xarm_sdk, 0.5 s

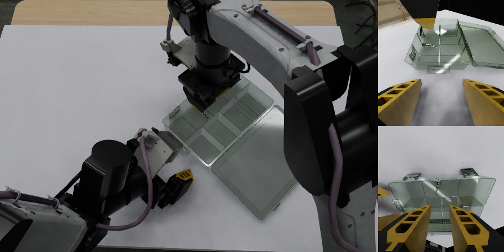R 364 -30 72, -2 -1 -100, 69 -72 0, 31. L 252 45 30, 60 -60 -53, -70 -71 1, 72. Camera -1 0 706, 43 2 -90, 1 -100 -1
right.set_servo_cartesian([363.5, -29.7, 71.6, -179.9, 1.3, 43.6])
right.set_gripper_position(281)
left.set_servo_cartesian([251.8, 45.0, 30.1, 179.0, -58.0, -43.9])
left.set_gripper_position(652)

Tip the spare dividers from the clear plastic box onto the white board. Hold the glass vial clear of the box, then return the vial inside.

right.set_servo_cartesian([365.6, -22.3, 72.9, -179.5, 0.8, 44.8])
right.set_gripper_position(268)
left.set_servo_cartesian([251.7, 45.5, 31.6, 180.0, -58.5, -45.4])
left.set_gripper_position(648)
